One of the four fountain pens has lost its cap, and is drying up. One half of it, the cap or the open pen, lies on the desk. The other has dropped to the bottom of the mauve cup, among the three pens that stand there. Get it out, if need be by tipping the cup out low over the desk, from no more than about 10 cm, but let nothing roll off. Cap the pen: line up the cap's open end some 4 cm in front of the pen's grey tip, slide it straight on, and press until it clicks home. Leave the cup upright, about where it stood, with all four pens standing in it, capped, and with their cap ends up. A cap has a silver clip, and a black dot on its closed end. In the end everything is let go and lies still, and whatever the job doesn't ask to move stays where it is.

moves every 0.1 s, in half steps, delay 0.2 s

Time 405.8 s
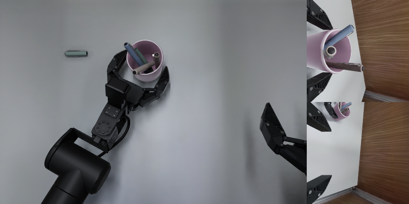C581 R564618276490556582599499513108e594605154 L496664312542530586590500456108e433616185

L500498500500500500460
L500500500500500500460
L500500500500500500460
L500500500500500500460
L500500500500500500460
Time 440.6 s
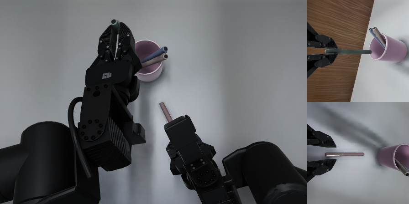C581 R515662254483592535590500544034e601599207 L482619309497546588402518487016e403584223

R499530498 L515560484
R499530498 L515570480
R499528498 L515568480
R499526498 L511558486
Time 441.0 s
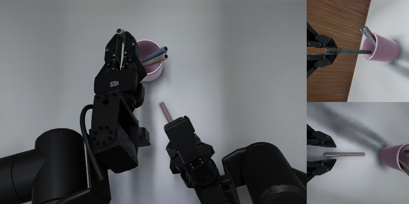C581 R515666254483592535590500544034e601600206 L483626307497546589402518487016e405587221

R498524496 L510548489
R499516498 L506530495
R499510498 L506520495
R500506500 L504508498
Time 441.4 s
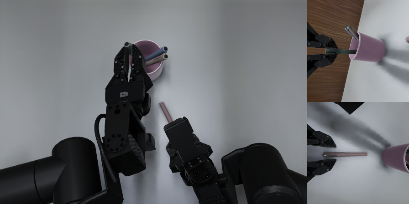C581 R515671254483592535590500544034e601601205 L486638304497547588402518487016e408592219

L502504499
hold
hold
R500502500500502500466 L500500500500502500519
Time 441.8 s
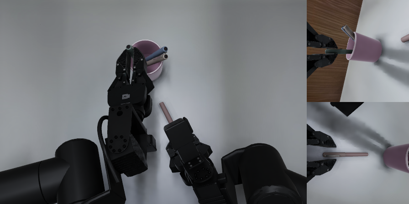C581 R515672254483592535590500544034e600601205 L486639304497547588402518487016e409593218

R500500500500502500466 L500500500500502500519
R500500500500500500475 L500500500500500500515
R500500500500500500487 L502500499500500500506
R500500500500500500487
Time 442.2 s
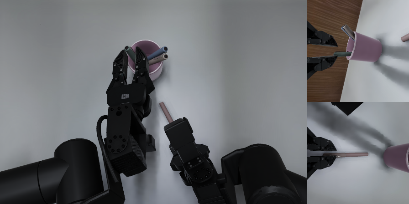C581 R515672254483592535590500544014e600601205 L486640304497547588402518487028e409593218

R500500500500500500487
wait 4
R500488500 L498488501
R500478500 L497478499
R493450510499506503490 L488456497
